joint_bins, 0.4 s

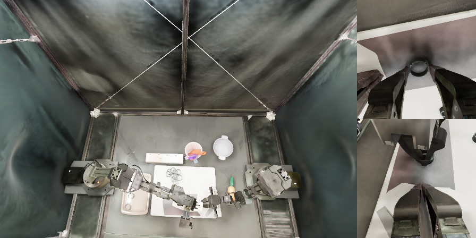R joints 30 19 62 24 -52 -4, -133 -103 17, -13 86 -48, 99 15 -1, 0. L joints -16 41 -21 1 72 81, -131 -34 21, 2 2 -100, 14 99 2, 31. Camera -219 15 1234, 45 1 -89, 2 -100 0

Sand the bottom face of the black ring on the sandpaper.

128 128 128 128 128 128 0 129 146 94 128 145 129 56
